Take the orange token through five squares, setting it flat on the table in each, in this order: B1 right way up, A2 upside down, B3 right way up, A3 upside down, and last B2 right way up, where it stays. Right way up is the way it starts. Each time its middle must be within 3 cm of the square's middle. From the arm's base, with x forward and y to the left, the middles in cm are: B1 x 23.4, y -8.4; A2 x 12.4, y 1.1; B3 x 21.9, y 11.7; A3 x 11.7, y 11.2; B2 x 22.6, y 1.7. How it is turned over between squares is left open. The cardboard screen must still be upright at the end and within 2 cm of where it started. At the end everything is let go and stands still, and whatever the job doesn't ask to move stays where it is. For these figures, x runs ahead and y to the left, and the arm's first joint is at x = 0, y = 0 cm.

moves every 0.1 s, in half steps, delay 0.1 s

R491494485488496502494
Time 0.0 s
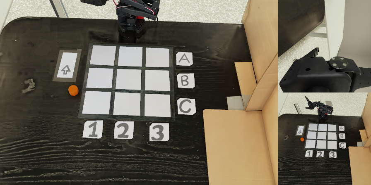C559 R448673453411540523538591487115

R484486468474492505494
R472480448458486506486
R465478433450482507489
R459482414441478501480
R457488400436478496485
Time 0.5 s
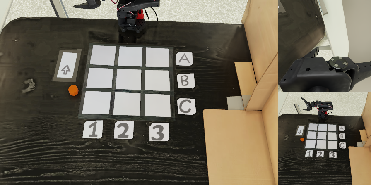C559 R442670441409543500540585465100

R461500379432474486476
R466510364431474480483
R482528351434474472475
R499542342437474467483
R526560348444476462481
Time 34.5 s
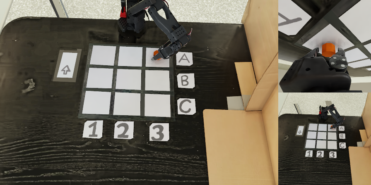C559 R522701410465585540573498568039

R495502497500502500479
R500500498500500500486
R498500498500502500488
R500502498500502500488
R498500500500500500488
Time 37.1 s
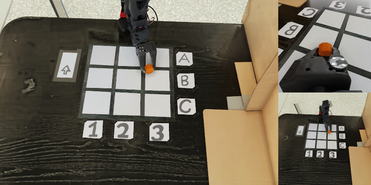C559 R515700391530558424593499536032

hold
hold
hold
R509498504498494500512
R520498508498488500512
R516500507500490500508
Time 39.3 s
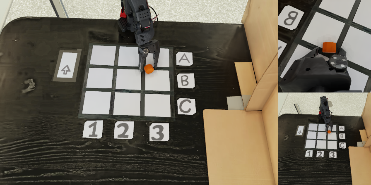C559 R516700393521587455591499540045

R500498498569500530500
R500498498571500529500
R498502498566500528500
R498506500562500527500
R498506500546500520500
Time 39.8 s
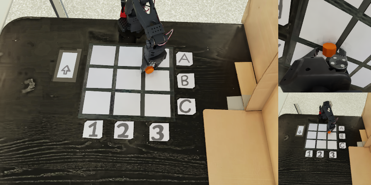C559 R516700394495599515591498540045

R498504498533500514500
R491502496518506507488
R484500491504512501488
R485498495500510500473
R492500500502504500479
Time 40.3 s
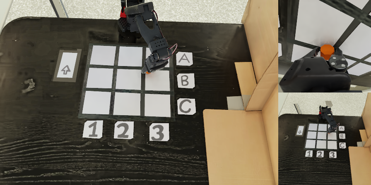C559 R514701393488593534593498538033

R498498498500502500486
R498498498500502500488
R496500501502502500488
R496500501502502500488
R496488499495502497490
R495476497489502496490
R492474487470508489490
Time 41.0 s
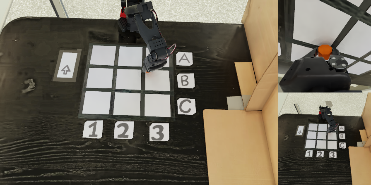C559 R514700393489593534593498536028

R486482482454512484490
R476490482439516481490
R472496479429518479490
R470498481427520481490
R468496482426520483490
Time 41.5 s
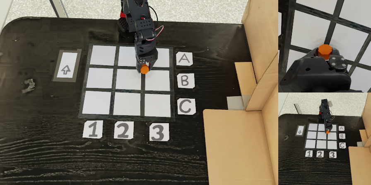C559 R509697387506598484597498525028

R468496484428518487490
R469498486431518491490
R471500489440516493490
R475502495448514496490
R477510496457512496490
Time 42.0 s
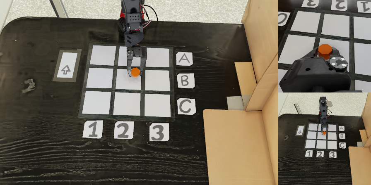C559 R502696382509567426599499511028

R479514498463512497490
R484516501473510499490
R486518501480506500490
R491514498486504501490
R495512497492502500490
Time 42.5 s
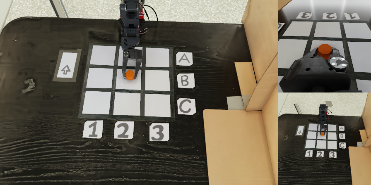C559 R497699382503545411600499503028

R498506498496502499514
R498504500500502500507
hold
hold
hold
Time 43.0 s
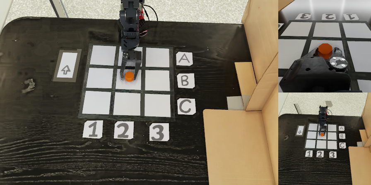C559 R497700381503542409600499502035

hold
R510498500498494500512
R523498502498490500512
R516500501500492500508
R508500500
hold
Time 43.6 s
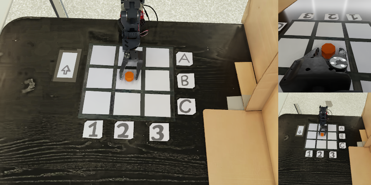C559 R499700381505542409600499505045

R504498501
R504498501
hold
hold
hold
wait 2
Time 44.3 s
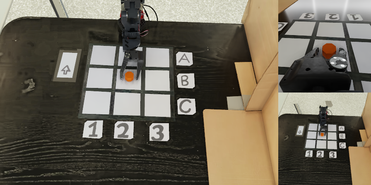C559 R499700381506542409600499506045

R498490502
R497480507504502499500
R498466509514500501500
R498458509525500501500
R497450507527500501500
R498444509533500502500
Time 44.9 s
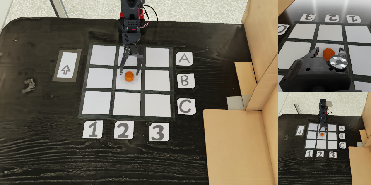C559 R499694382506551414600499506045

R498450509527500501500
R499454506520500500500
R500470500506500501500
R500490498
hold
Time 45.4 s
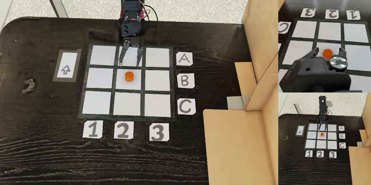C559 R499686384506566425600499506045

hold
hold
hold
hold
hold
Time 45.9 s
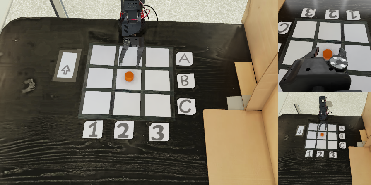C559 R499686384506566425600499506045

hold
hold
hold
hold
hold
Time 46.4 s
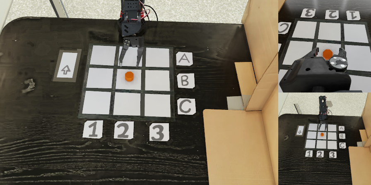C559 R499686384506566425600499506045

hold
hold
hold
hold
hold
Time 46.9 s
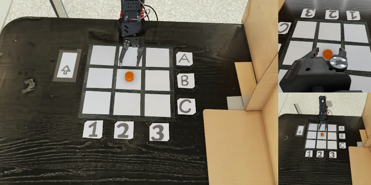C559 R499686384506566425600499506045

done
